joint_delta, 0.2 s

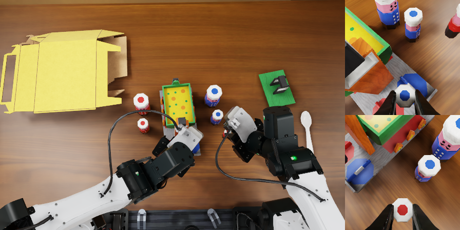R joints 9 55 33 -33 -22 -31, 231 -142 123, 44 46 -77, 73 -68 0, 19. L joints -59 73 34 -7 -17 -12, 206 -16 115, 58 -45 -68, -65 -76 -5, 19. Camera 28 21 917, 31 0 -95, -1 -100 0

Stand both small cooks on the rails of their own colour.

R495494494502477476486 L488563514566479482492
